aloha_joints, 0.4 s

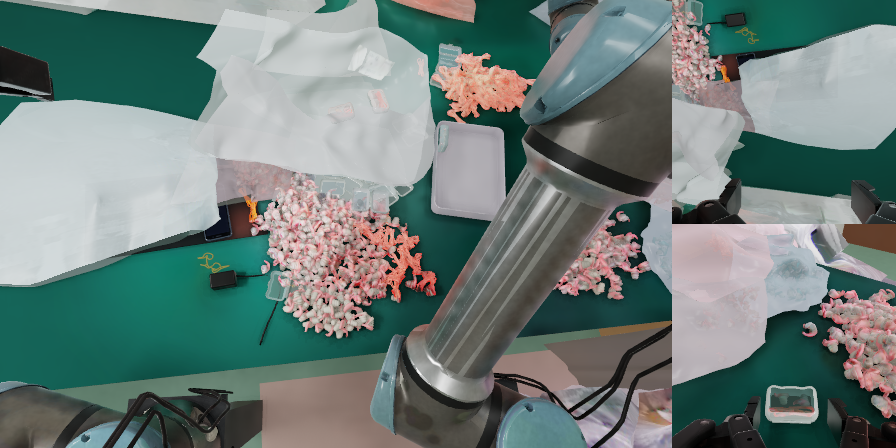R joints 61 -50 85 -101 -129 -55, 511 -570 51, -58 -40 -71, -57 82 1, 59. L joints 72 -127 112 -103 -81 -16, 373 313 432, 48 1 -88, -1 100 1, 88. Camera 90 11 771, 36 -5 -93, -5 -100 4
[1.260, -2.208, 1.954, -1.790, -1.410, -0.282, 1.00, 1.072, -0.871, 1.482, -1.766, -2.254, -0.961, 0.68]

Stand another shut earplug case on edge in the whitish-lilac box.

[1.260, -2.208, 1.954, -1.790, -1.410, -0.282, 1.00, 1.066, -0.865, 1.491, -1.784, -2.257, -0.965, 0.79]
